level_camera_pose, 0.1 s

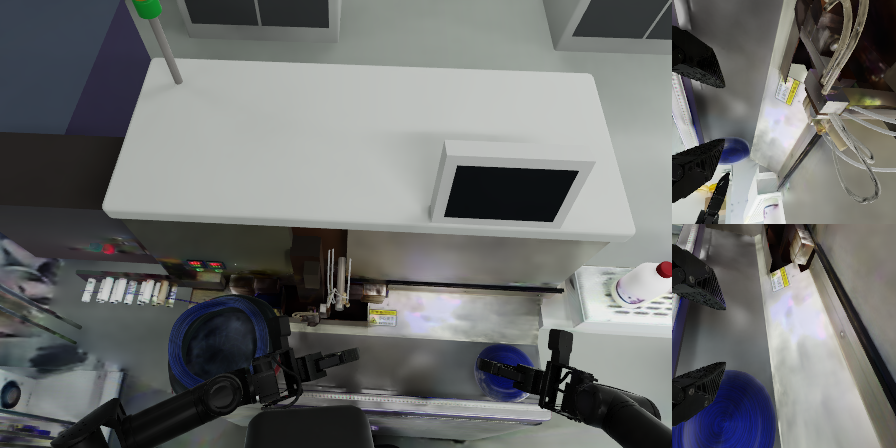R 374 1209 240, -48 77 42, 83 55 -4, 61. L 30 1158 254, 72 59 36, 64 -77 -3, 61. Camera 1342, 0 88 47, 100 1 0
R593802310452577542583555496061 L508790314572559536564423497061

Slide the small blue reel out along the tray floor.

R597803310452577541584554496060 L510792314572559536564423497060
